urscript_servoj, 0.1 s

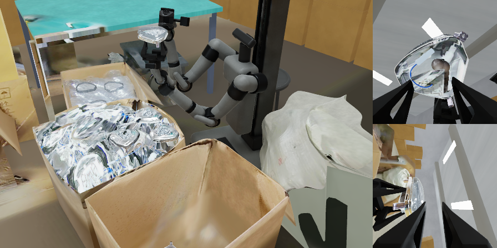R joints -33 -6 24 -138 -9 -15 -79, 379 -66 975, 38 88 29, -20 -22 95, 29. L joints -11 -23 -21 -112 83 7 -46, 449 -10 912, -1 0 100, -89 45 -1, 67. Camera 838 1499 1514, -28 -78 -56, -94 34 0
servoj([-0.5842, -0.1024, 0.4225, -2.4136, -0.1627, -0.2670, -1.3816]) # right
rq_move(174) # right
servoj([-0.1880, -0.3938, -0.3749, -1.9567, 1.4413, 0.1213, -0.8030]) # left
rq_move(66) # left

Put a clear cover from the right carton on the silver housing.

servoj([-0.5877, -0.0541, 0.4507, -2.4145, -0.1228, -0.2580, -1.3794]) # right
rq_move(169) # right
rq_move(179) # left
